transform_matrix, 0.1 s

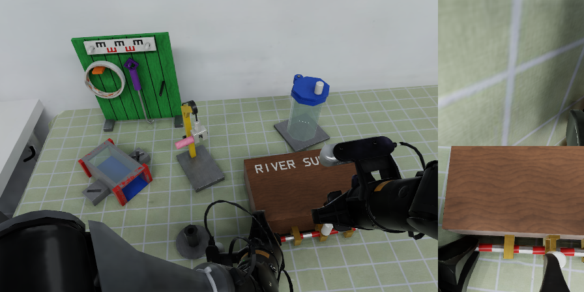R 275 -143 138, 49 14 -86, 18 -98 -5, 37. L 272 -36 20, 64 -25 -72, 76 10 64, 10. Camera 18 34 588, 66 3 -75, -1 -100 -5
right matrix: 0.851 0.182 0.492 0.275 0.131 -0.982 0.137 -0.143 0.508 -0.052 -0.860 0.138; gripper: 0.037
left matrix: 0.086 0.761 0.643 0.272 0.962 0.103 -0.251 -0.036 -0.257 0.640 -0.724 0.020; gripper: 0.010

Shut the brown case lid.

right matrix: 0.788 0.242 0.567 0.287 0.128 -0.964 0.235 -0.138 0.603 -0.112 -0.790 0.171; gripper: 0.038
left matrix: 0.086 0.761 0.643 0.272 0.962 0.103 -0.251 -0.036 -0.258 0.640 -0.724 0.020; gripper: 0.000
